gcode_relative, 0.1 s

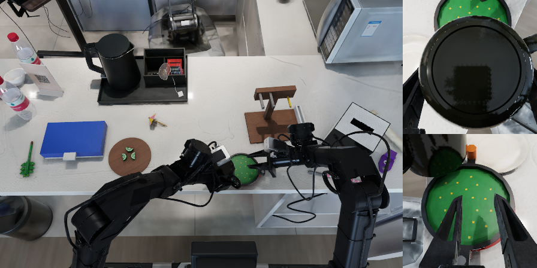R 367 -129 67, 6 89 -46, 99 -9 -5, 31. L 322 -31 94, 32 -65 -69, -89 -46 1, 83. Camera 2 28 918, 48 1 -88, 1 -100 0

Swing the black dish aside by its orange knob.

T1 G91 G1 X0.3 Y5.2 Z0.1 A-0.4 B0.3 C-0.3 S30.0
T2 G91 G1 X-3.4 Y4.3 Z-0.9 A0.1 B0.2 C0.0 S42.4
